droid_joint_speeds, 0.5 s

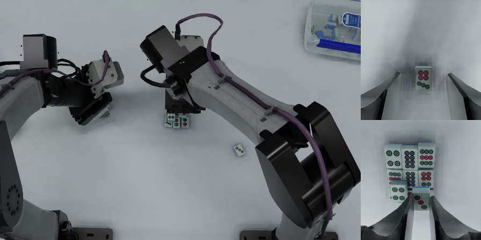R joints 38 105 73 -43 9 37, 289 -10 47, 29 3 -96, 0 -100 -3, 16. L joints 5 95 48 -27 40 66, 307 171 23, 26 -62 -74, -92 -39 0, 45. Camera -10 -15 860, 32 1 -95, 2 -100 -1

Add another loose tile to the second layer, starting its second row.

[0.01, 0.11, 0.02, -0.02, 0.01, 0.00, 0.90, 0.01, 0.01, -0.01, 0.01, 0.00, -0.01, 0.90]
